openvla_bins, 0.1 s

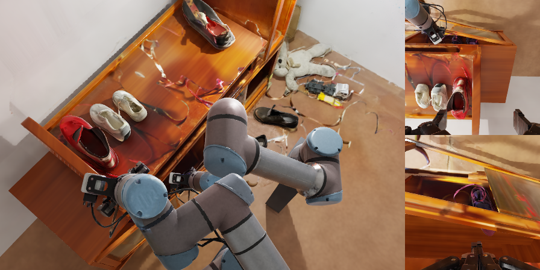R -101 194 1500, -46 8 88, -54 76 -35, 0. L -216 134 895, -38 8 92, -61 72 -32, 88. Camera 1871, 0 -41 -91

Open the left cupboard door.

126 128 132 128 128 128 0 128 128 128 128 128 128 255
